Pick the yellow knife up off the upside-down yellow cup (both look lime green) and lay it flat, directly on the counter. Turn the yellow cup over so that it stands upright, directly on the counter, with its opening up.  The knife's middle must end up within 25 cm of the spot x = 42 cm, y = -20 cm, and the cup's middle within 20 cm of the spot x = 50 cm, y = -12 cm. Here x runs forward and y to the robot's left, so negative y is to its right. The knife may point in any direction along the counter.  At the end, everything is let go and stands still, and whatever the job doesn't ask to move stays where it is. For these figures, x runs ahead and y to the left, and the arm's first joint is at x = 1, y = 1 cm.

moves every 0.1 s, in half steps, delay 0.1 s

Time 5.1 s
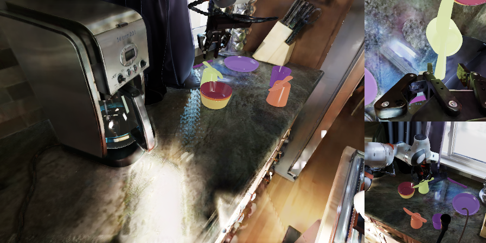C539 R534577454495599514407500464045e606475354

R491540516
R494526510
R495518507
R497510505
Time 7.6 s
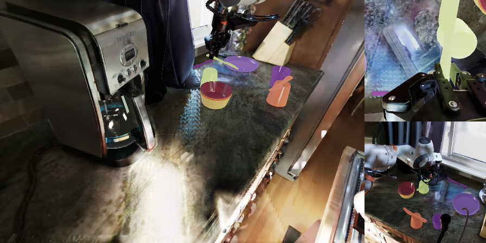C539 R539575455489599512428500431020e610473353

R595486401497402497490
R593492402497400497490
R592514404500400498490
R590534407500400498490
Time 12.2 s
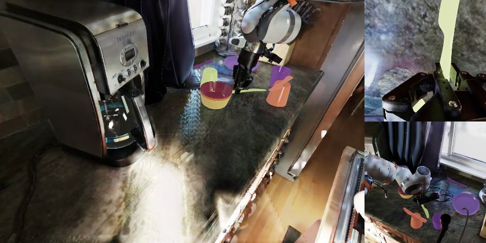C539 R563604434486599497519500402020e618469352

hold
hold
hold
R502498498500498500518
R502498498500498500518
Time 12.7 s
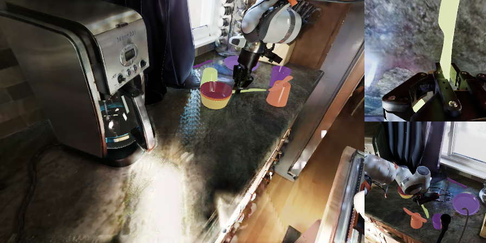C539 R563604434486599497519500402020e618469352

R502498500500500500518
R502498500500500500511
R502474500
R502448500498498502500
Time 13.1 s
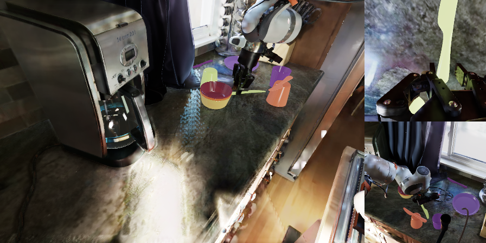C539 R563603434486599498520500402038e618469351

R494402501496494509500
R487362505491490514500
R457352526483478534522
R429360548477468552522
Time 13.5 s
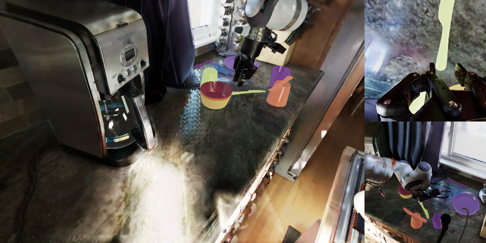C539 R561588434479598495524500403040e621466348

R410406565472462561535
R402452577469458566525
R407494571474462557524
R414520566476468548514
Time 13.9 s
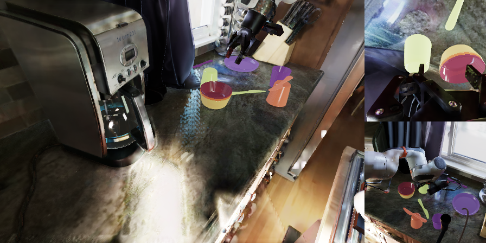C539 R551572440455587480539499408073e623468351

R427532551479474537510
R439528538484480530500
R450524525486484521500
R463520516489488517500
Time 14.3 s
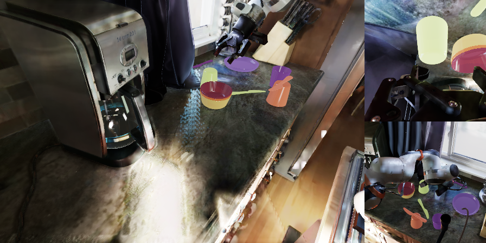C539 R542576445443575467550500413087e622477365

R472518510492492512500
R479518507494494510500
R487516505493494506500
R489514505495496505500
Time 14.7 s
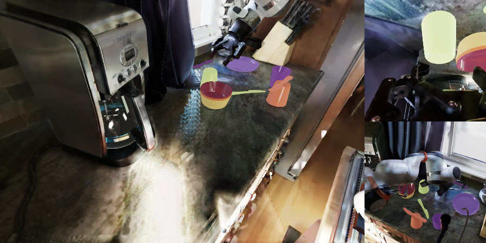C539 R538578446440571464553501415087e622481370

R493512504495496503500
R493510506495496503500
R495508505494498501500
R495508505494498501500
